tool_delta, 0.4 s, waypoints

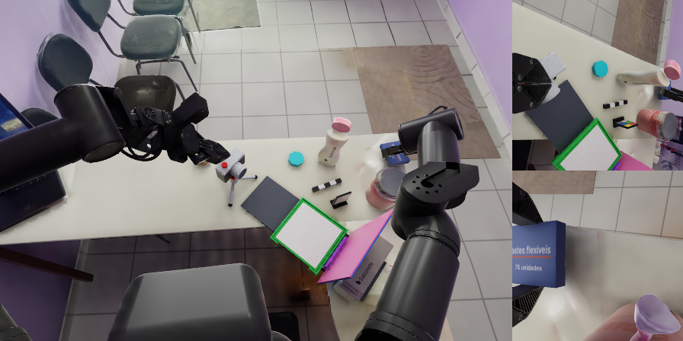R 459 887 509, -7 94 33, -98 0 -20, 68. L -85 701 394, 62 77 15, 24 0 -97, 0. Camera 919, 0 89 45, 100 0 0

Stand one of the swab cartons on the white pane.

R423508423495492456497 L500500500500500500500
